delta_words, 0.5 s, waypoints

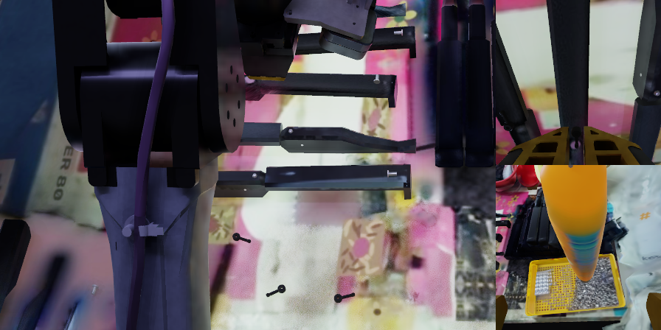R 254 402 271, 10 56 82, 99 1 -12, 93. L -94 662 579, -1 100 -1, -20 -2 -98, 6. Camera 714, -15 81 57, 98 18 0

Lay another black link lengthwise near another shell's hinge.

R right 0 open 1 L right 4 down 11 ccw 1 close 4
